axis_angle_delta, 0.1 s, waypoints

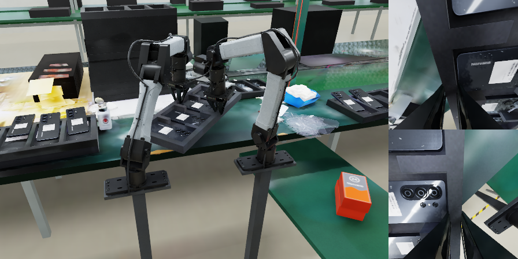R 225 -128 126, 10 -12 -99, -71 -70 1, 20. L 372 5 125, -1 4 -100, -79 -61 -1, 22. Camera -754 239 646, 83 -22 -50, -26 -97 0

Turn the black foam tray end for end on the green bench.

right position: 2.5 -0.4 0.6; rotation: -0.03 0.01 1.00 16.5; gripper: 0.0
left position: -1.8 2.9 0.5; rotation: 0.02 0.07 1.00 14.6; gripper: 0.0
